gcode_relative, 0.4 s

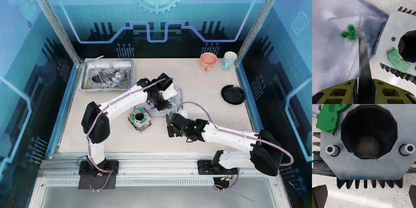R 192 -118 83, 48 13 -87, 22 -97 -2, 92. L 296 -29 154, 22 -29 -93, -85 -52 -4, 17. Camera -169 2 960, 50 1 -86, 0 -100 -1

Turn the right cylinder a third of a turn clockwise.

T1 G91 G1 X-8.7 Y-16.5 Z37.8 A0.1 B0.1 C9.0 S93.0
T2 G91 G1 X0.0 Y0.0 Z0.0 A0.0 B0.0 C0.0 S0.0
